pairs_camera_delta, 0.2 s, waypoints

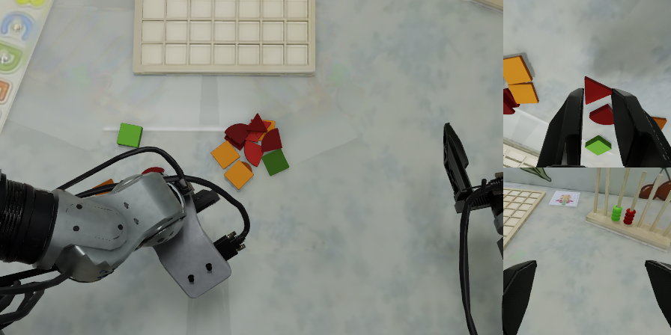R 244 -41 585, -16 -89 43, 99 -17 3, 82. L -84 45 647, 3 6 100, -84 54 -1, 20. Camera 686, 0 -13 -99

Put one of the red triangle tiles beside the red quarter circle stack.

R: position x=+0 y=+0 z=+0 rotation rx=+0.0 ry=+0.0 rz=+0.1 | L: position x=-8 y=+8 z=+9 rotation rx=+1.0 ry=+1.0 rz=+7.7 grip=-12
